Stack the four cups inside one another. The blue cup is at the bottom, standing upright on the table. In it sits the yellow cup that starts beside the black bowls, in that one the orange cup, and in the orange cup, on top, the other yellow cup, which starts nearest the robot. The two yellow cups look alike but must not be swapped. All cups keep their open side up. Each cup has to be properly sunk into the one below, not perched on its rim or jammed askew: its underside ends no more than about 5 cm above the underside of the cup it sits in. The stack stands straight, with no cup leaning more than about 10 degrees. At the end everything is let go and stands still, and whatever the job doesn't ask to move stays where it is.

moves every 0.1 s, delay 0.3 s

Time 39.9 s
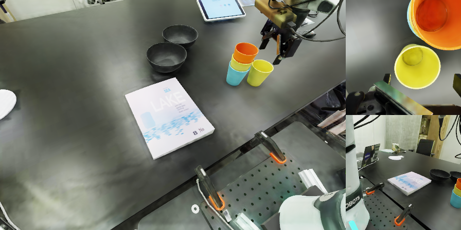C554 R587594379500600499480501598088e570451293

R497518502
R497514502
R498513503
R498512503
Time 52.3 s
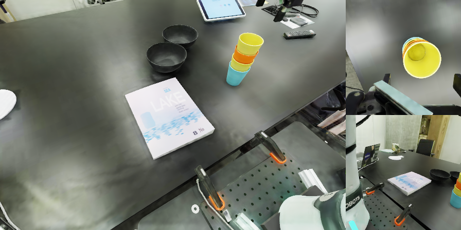C554 R567556375499600500478500597088e575441266

R500498498
R499498500
hold
hold
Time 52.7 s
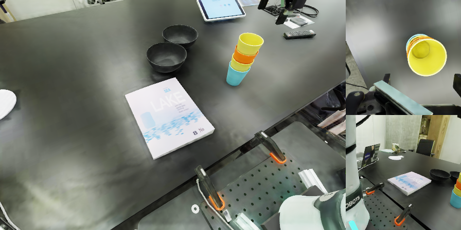C554 R568556374501600499479501598088e575440265

hold
R500501502
R500501502
R500501502
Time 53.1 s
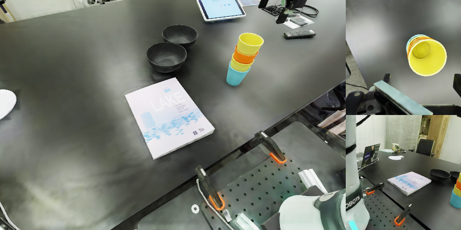C554 R568556373501600500479500598088e575440265

hold
hold
hold
hold
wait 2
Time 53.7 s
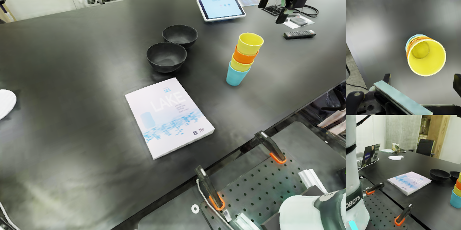C554 R568556374501600500479500598088e575440265

hold
hold
hold
hold
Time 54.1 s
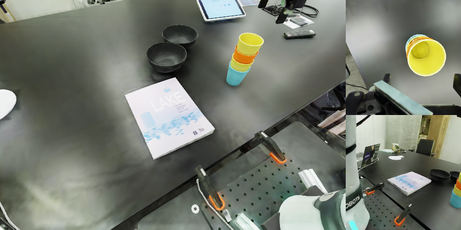C554 R568556374501600500479500598088e575440265

hold
hold
hold
